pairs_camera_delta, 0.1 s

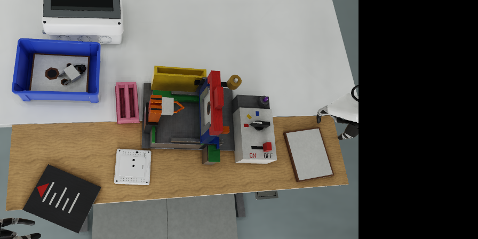R 411 28 838, -40 74 54, -69 -63 35, 59, tips -115 104 153, -126 181 163, -106 114 121, -122 112 104, -143 110 95. L -317 239 664, 82 -24 51, -55 -11 83, 60, tips 47 99 186, 50 191 196, 52 125 145, 71 129 131, 93 133 126. Camera 774, 17 -29 -94

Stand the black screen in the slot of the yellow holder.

R: position x=+0 y=+0 z=+0 grip=+5 thumb thumb_x=+0 thumb_y=+0 thumb_z=+0 index index_x=+0 index_y=-1 index_z=+0 ring ring_x=+0 ring_y=+0 ring_z=+0 | L: position x=+2 y=+13 z=+9 rotation rx=-1.3 ry=+2.4 rz=-9.0 grip=+4 index index_x=+0 index_y=-1 index_z=+0
